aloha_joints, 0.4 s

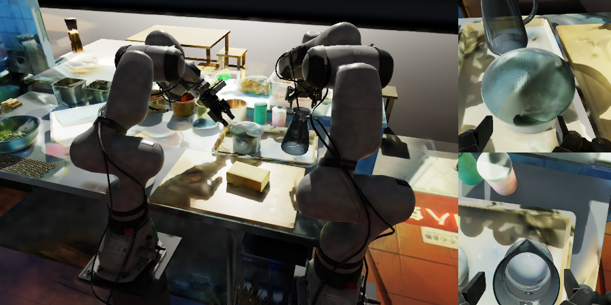R joints 13 34 2 -85 -2 135 1, 756 -108 212, 27 7 -96, 24 -97 0, 89. L joints 6 47 0 -80 -48 107 124, 694 200 125, -8 -73 -68, -99 10 0, 75. Camera -651 -212 865, 80 25 -54, 29 -96 0
[0.109, 0.817, -0.004, -1.398, -0.839, 1.862, 2.170, 0.84, 0.222, 0.600, 0.040, -1.487, -0.031, 2.359, 0.017, 1.00]

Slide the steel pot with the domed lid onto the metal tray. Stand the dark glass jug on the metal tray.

[0.097, 0.919, -0.023, -1.396, -0.862, 1.957, 2.227, 0.83, 0.221, 0.623, 0.040, -1.529, -0.033, 2.427, 0.016, 1.00]
